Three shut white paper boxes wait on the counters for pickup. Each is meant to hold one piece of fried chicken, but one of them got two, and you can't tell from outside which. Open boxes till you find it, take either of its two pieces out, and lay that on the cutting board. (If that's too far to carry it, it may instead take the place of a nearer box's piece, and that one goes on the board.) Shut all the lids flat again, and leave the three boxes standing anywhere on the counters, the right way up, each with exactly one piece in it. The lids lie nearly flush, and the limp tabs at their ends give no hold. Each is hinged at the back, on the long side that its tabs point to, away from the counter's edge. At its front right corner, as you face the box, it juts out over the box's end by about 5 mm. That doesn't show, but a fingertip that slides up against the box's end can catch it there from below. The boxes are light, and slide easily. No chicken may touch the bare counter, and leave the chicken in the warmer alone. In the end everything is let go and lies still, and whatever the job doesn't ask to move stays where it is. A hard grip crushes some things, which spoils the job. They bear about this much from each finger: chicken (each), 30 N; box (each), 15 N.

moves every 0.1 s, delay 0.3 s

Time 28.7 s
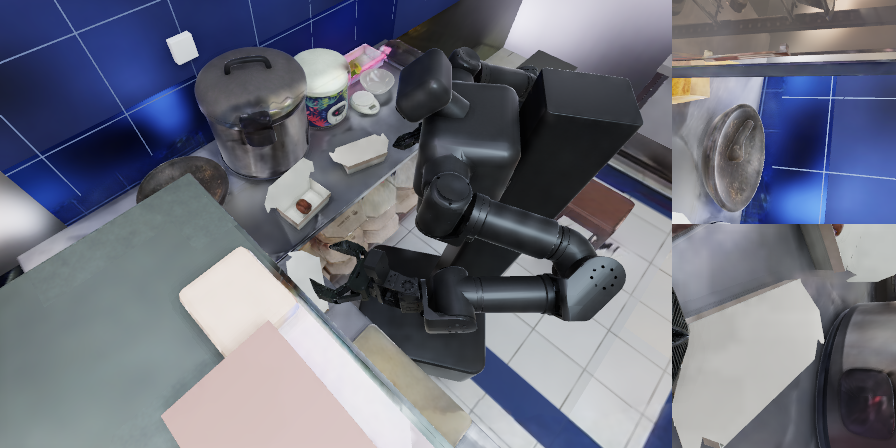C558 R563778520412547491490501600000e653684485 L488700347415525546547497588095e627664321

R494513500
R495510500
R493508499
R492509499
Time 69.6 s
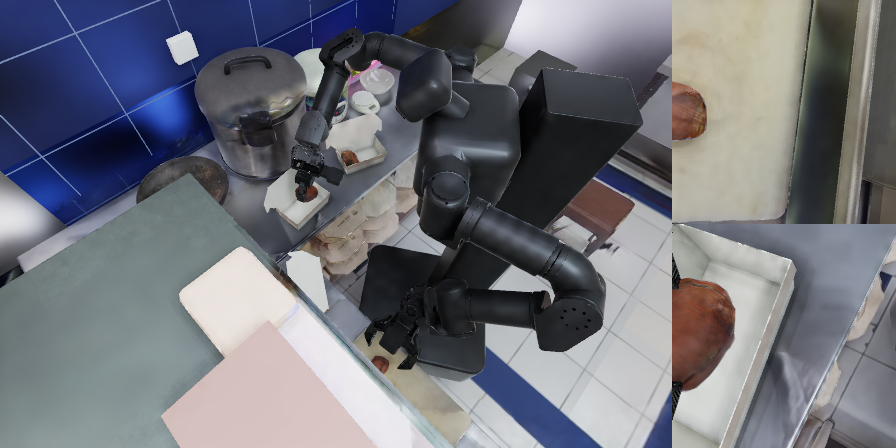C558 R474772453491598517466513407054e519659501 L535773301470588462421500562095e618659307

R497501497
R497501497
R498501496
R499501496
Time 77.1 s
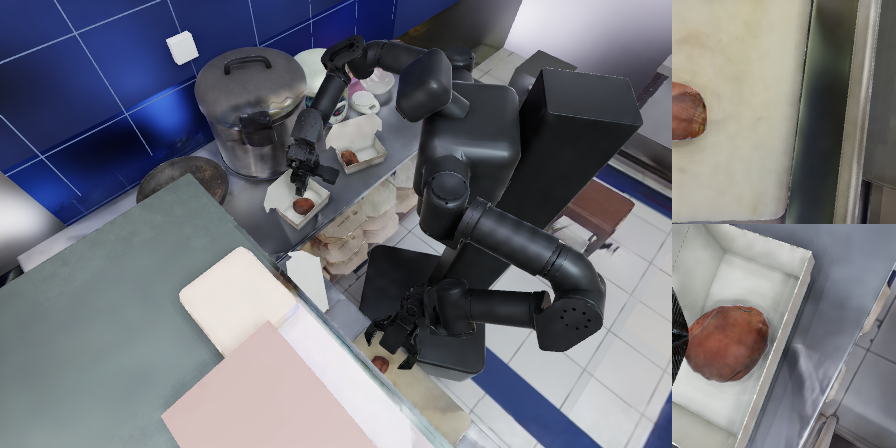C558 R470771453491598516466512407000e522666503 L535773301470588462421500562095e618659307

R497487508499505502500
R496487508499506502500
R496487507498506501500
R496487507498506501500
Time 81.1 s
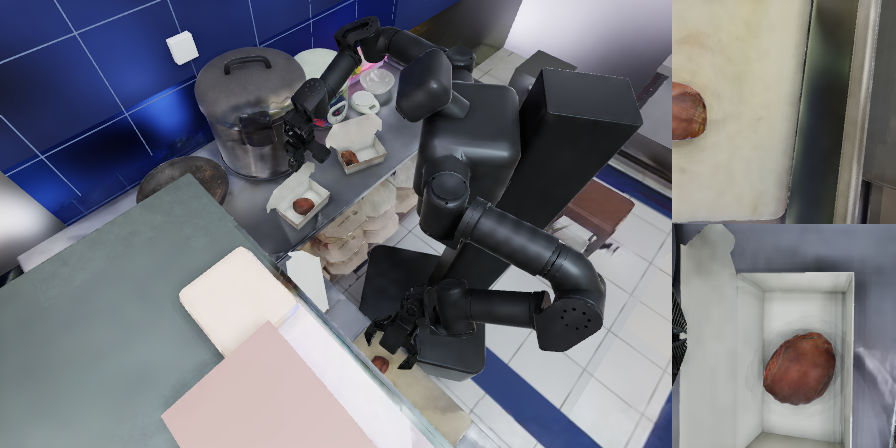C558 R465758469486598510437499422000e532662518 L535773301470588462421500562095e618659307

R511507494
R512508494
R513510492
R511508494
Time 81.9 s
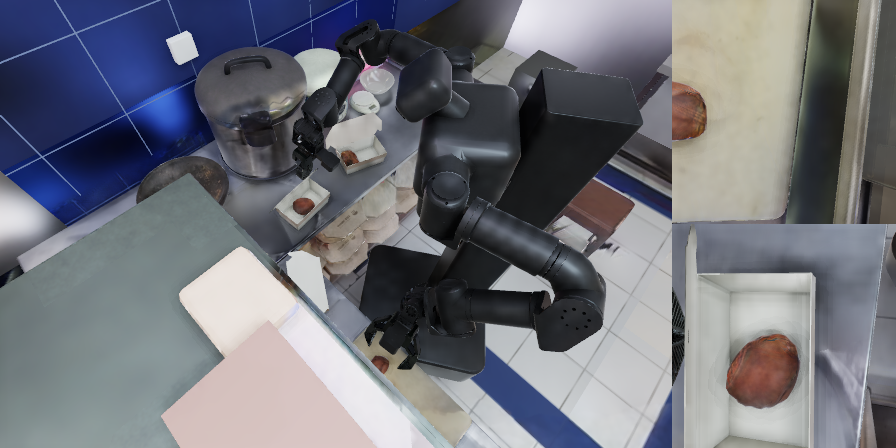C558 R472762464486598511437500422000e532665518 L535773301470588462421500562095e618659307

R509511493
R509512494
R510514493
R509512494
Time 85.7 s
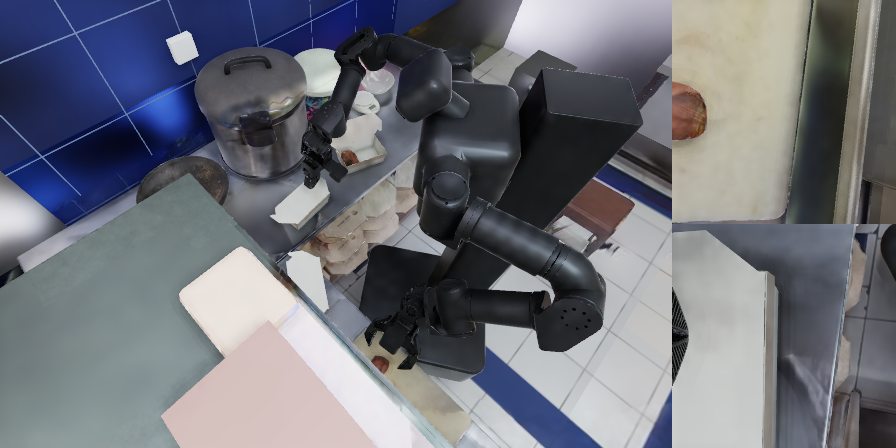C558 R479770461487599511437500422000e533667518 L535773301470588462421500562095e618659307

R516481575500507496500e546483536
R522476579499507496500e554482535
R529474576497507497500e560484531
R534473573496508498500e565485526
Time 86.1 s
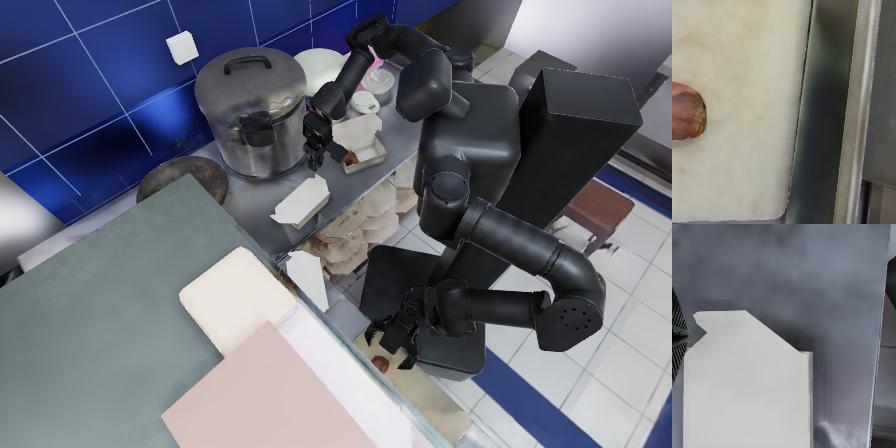C558 R484766482493599512434505425000e544663528 L535773301470588462421500562095e618659307

R538474565496508499500e565489519
R539476555496507500500e562492513
R538479544495506500500e557495507
R533482533496505501500e548497503
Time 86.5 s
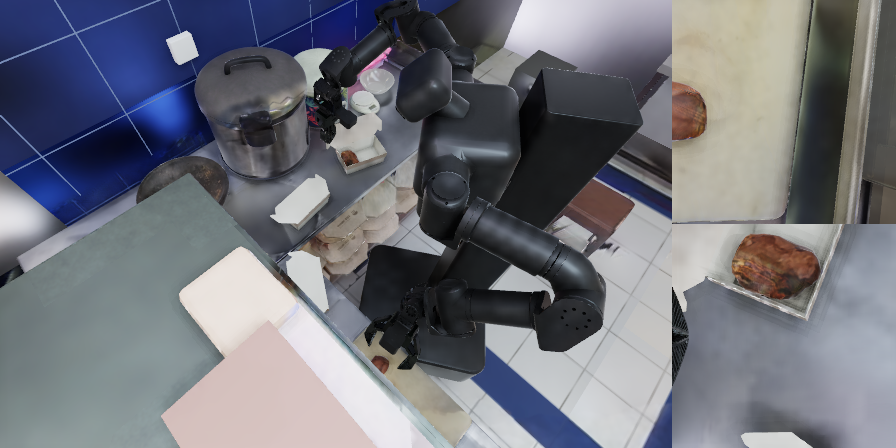C558 R497757509500600508429505429000e566657539 L535773301470588462421500562095e618659307

R525487525497504501500e537498500
R516493514498503501500e522499499
R506497506e510499500
R501499502
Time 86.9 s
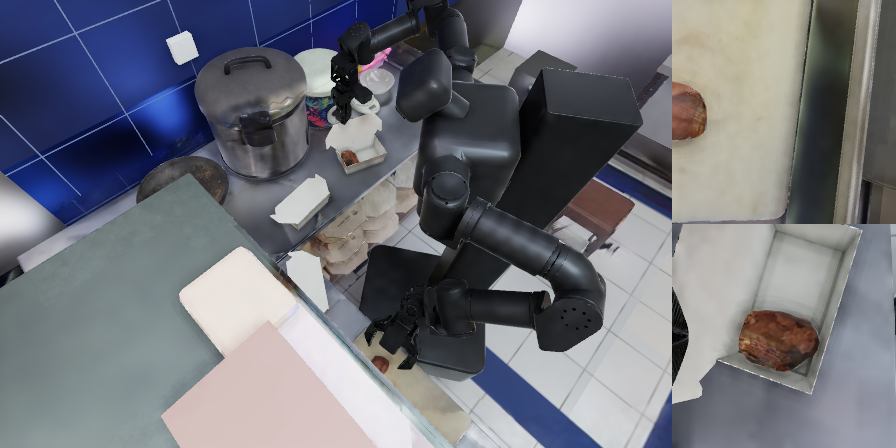C558 R512749525501600501425501434000e586655542 L535773301470588462421500562095e618659307

hold
hold
hold
hold
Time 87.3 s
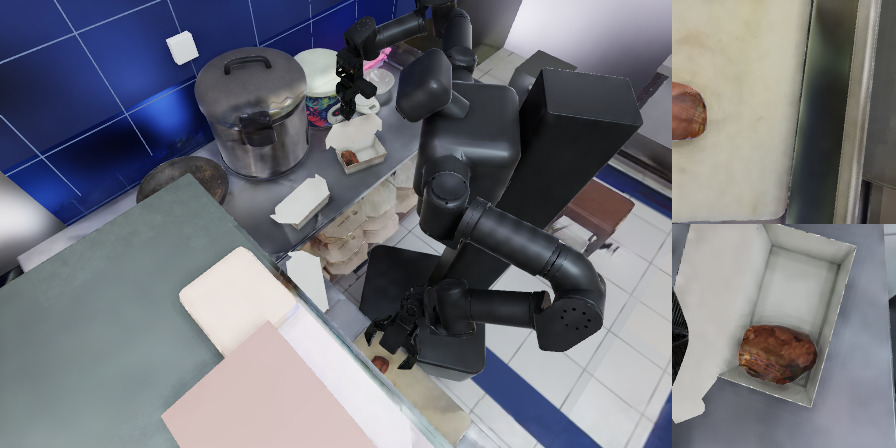C558 R514748527500600500424500435000e591655542 L535773301470588462421500562095e618659307

R497501506
R495502511
R493503514
R493503514
R493503513
R494505513
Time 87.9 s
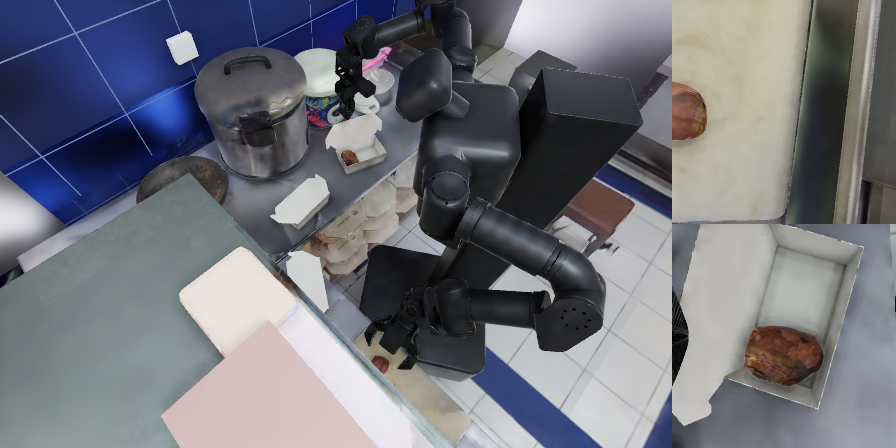C558 R513748530500600500424500435000e590655542 L535773301470588462421500562095e618659307

R494506512
R494507513
R495507512
R497511508
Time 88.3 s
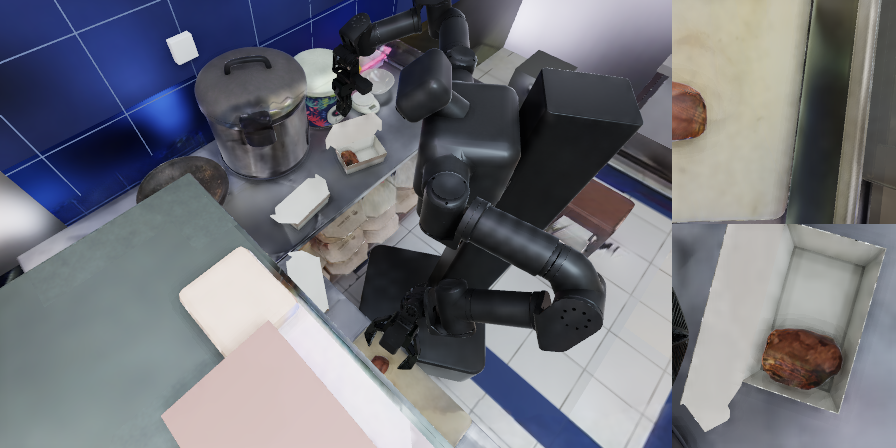C558 R511749535499600500424499435000e587655542 L535773301470588462421500562095e618659307

R499514504
R500516502
R500514502
R503511497
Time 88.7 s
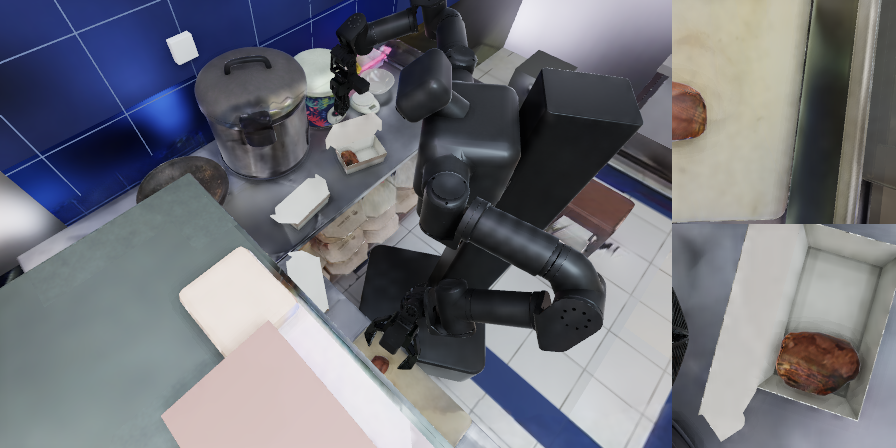C558 R509752539499600500424499435000e584655542 L535773301470588462421500562095e618659307

R505509491
R505506491
R506503491
R506500490
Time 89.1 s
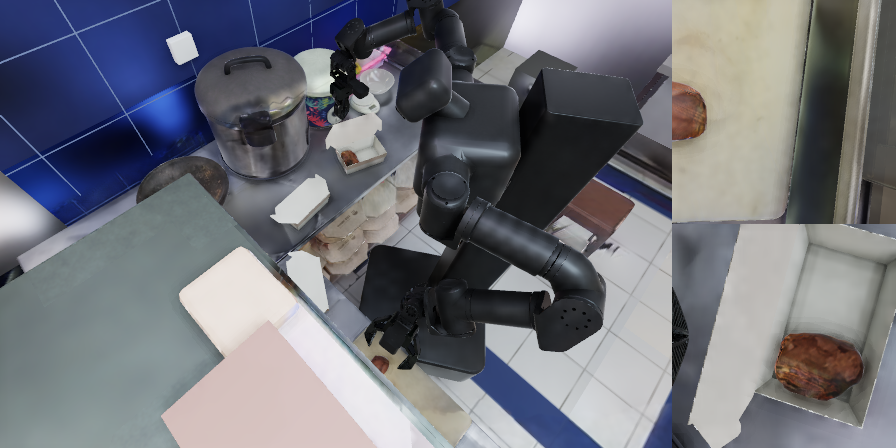C558 R509757538499600500424500436000e583656542 L535773301470588462421500562095e618659307

R508499487
R507500489
R507501489
R507502488
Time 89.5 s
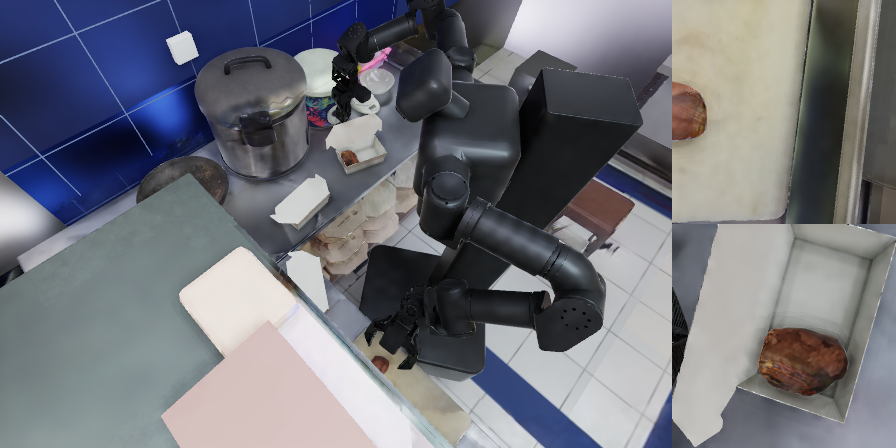C558 R511758534499600500424500435000e585656542 L535773301470588462421500562095e618659307

R508502487
R507502489
R507504489
R507505489
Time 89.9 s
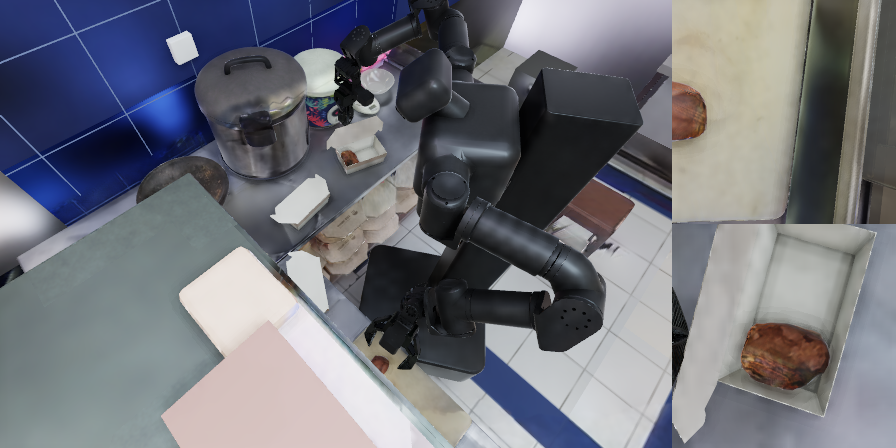C558 R513758529499600500424499435000e587656542 L535773301470588462421500562095e618659307

R508506487
R507505490
R507506490
R506508490
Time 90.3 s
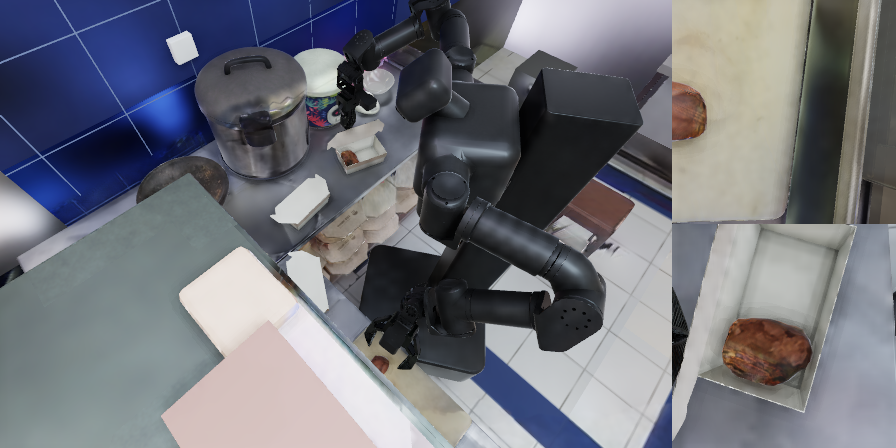C558 R515759525499600500424500435000e589657542 L535773301470588462421500562095e618659307

R507509488
R506507490
R506508490
R506510490
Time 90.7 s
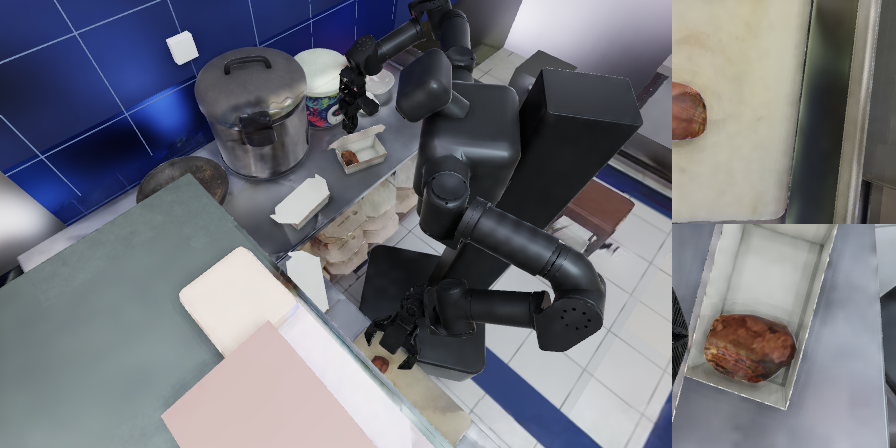C558 R517761521499600500424500436000e590657542 L535773301470588462421500562095e618659307

R507511489
R505509490
R505510491
R504512491
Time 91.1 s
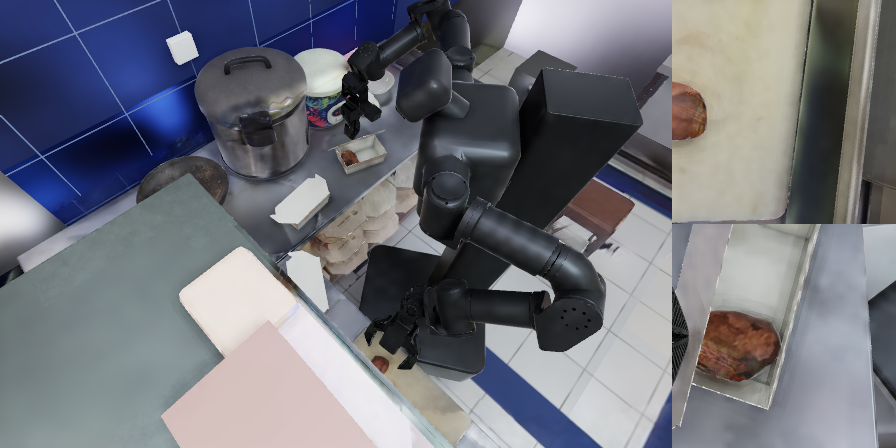C558 R519764517499600500423500436000e590658542 L535773301470588462421500562095e618659307

R505513490
R505511492
R505512493
R504513494
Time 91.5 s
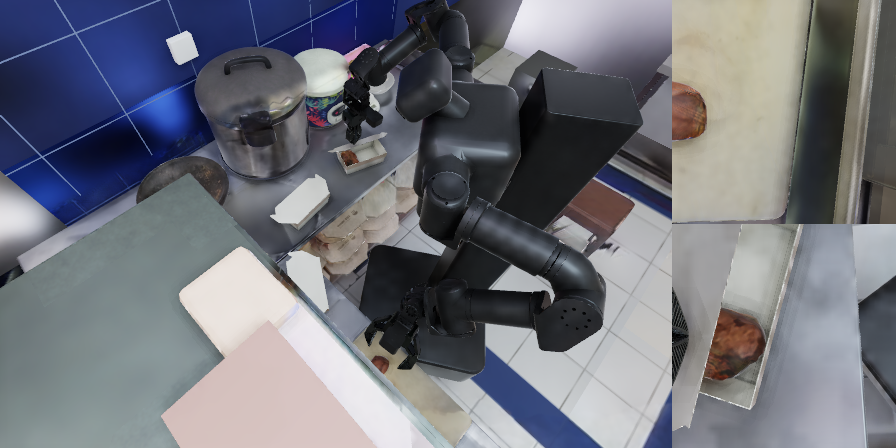C558 R521768514499600500423500436000e589659542 L535773301470588462421500562095e618659307

R504515493
R503512494
R503513495
R502514497
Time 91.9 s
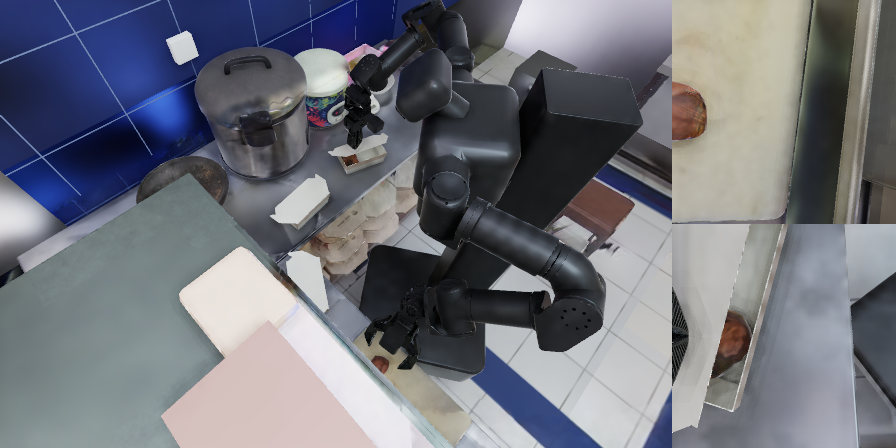C558 R522773511499600500423500436000e587660542 L535773301470588462421500562095e618659307

R503516497
R502511498
R502509499
R500510500
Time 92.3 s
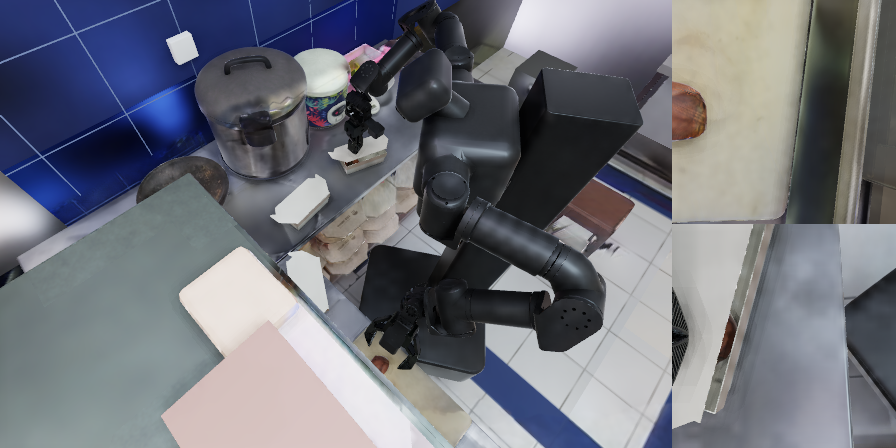C558 R522778509499600500424499435000e584661542 L535773301470588462421500562095e618659307

R500502502500500500506
R499492503500500500506
R498486505500500500506
R496489503500500500505
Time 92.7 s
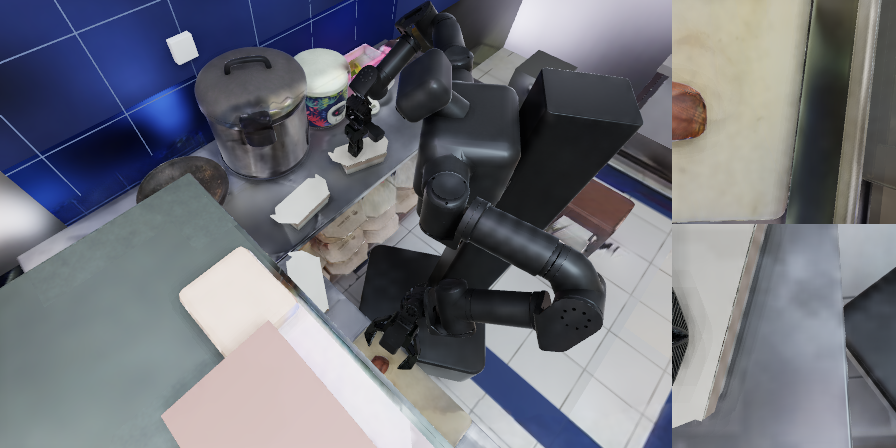C558 R523781509500600500424500435000e583662542 L535773301470588462421500562095e618659307

R496489504500500500531
R497487504500500500531
R496486504501500501524
R496486503500500501540
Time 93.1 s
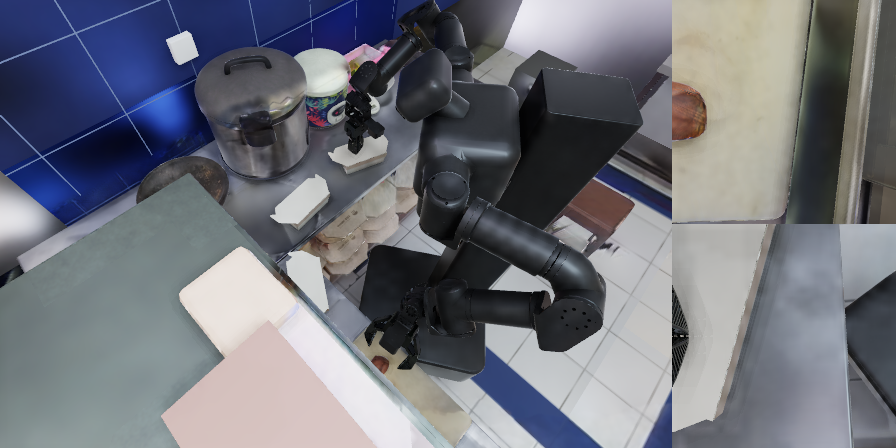C558 R523777510501600500424500435005e584661542 L535773301470588462421500562095e618659307

R497485503500500501534
R497488504500501501526
R497488503500500501540
R497487504500500500534
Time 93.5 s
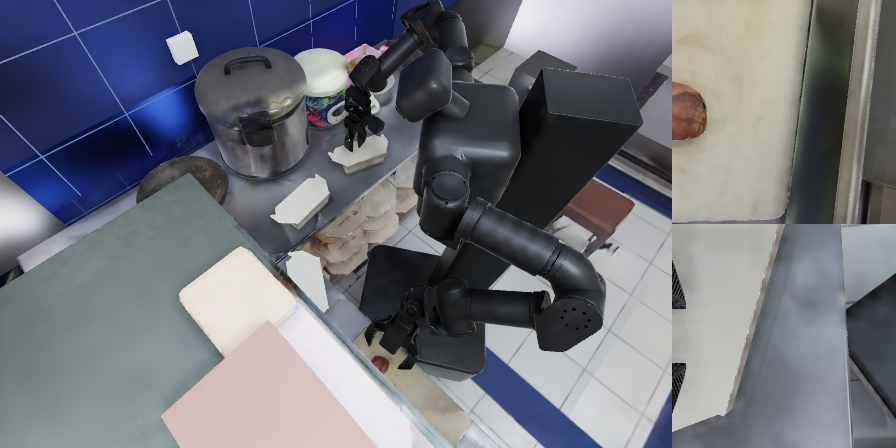C558 R522772511500600500424500435045e587660542 L535773301470588462421500562095e618659307

R496489503500500500526
R497494502500500501512
R499498501
hold
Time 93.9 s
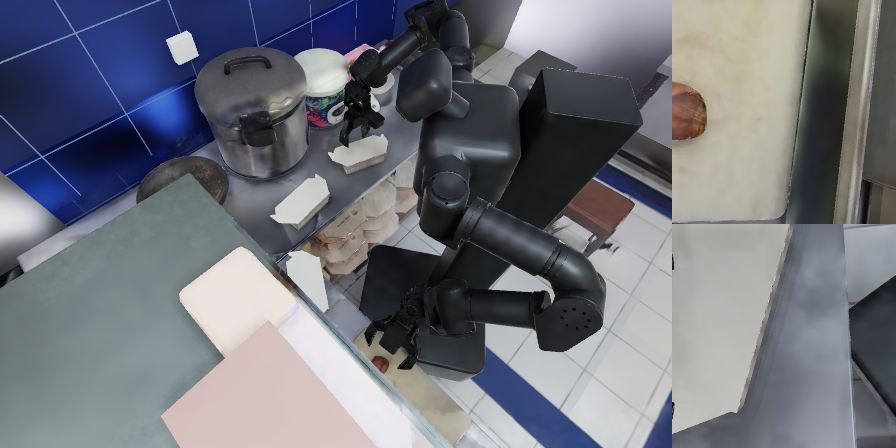C558 R522768513500600500424500435088e589659542 L535773301470588462421500562095e618659307

hold
hold
hold
hold
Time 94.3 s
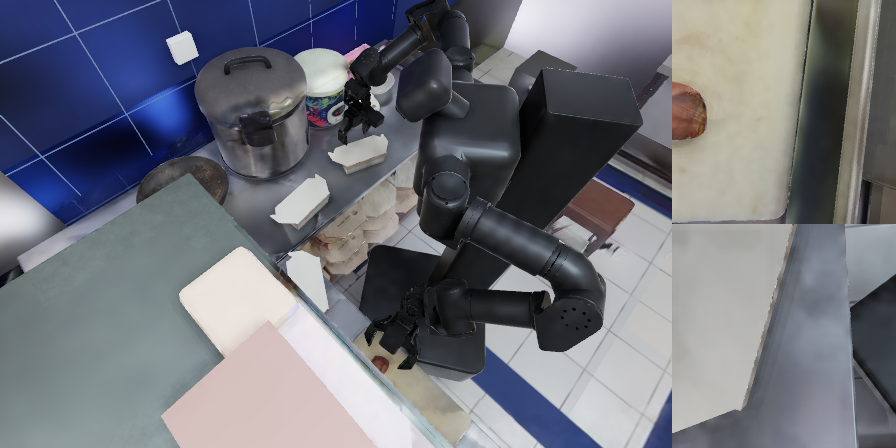C558 R522767513500600500424500435095e589658542 L535773301470588462421500562095e618659307

hold
hold
hold
hold
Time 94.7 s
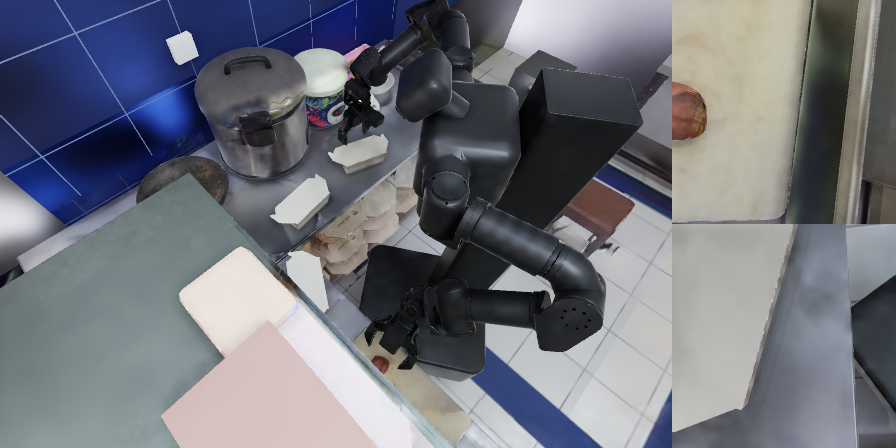C558 R521767513500600500424500435095e589658542 L535773301470588462421500562095e618659307

hold
hold
hold
hold
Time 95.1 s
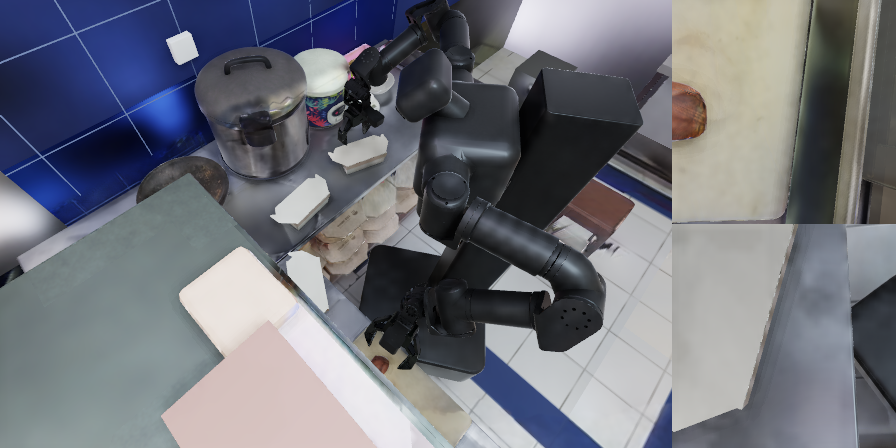C558 R521767513500600500424500435095e589658542 L535773301470588462421500562095e618659307

hold
hold
hold
hold
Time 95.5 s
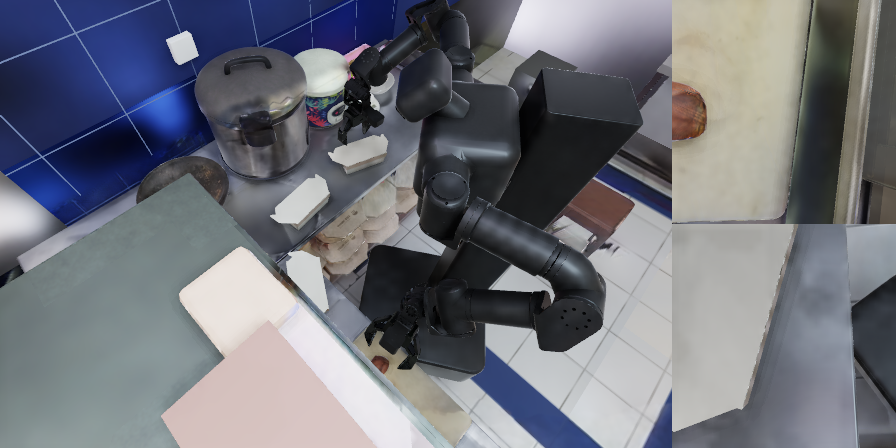C558 R521767513500600500424500435095e589658542 L535773301470588462421500562095e618659307

done
